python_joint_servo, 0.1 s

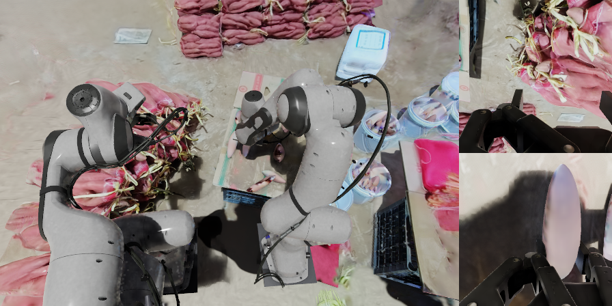R joints -13 29 20 -134 -28 159 48, 488 -132 20, -1 0 -100, 32 95 0, 38. L joints 3 -63 7 -161 4 126 6, 346 278 428, 46 1 -89, 1 100 2, 89. Camera -167 7 1138, 47 -3 -88, -7 -100 0
right.servo_j([-0.230, 0.501, 0.354, -2.344, -0.482, 2.774, 0.837])
right.gripper.move(0.038)
left.servo_j([0.058, -1.093, 0.121, -2.806, 0.066, 2.191, 0.102])
left.gripper.move(0.089)

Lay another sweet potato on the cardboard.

right.servo_j([-0.216, 0.522, 0.335, -2.336, -0.500, 2.796, 0.849])
right.gripper.move(0.000)
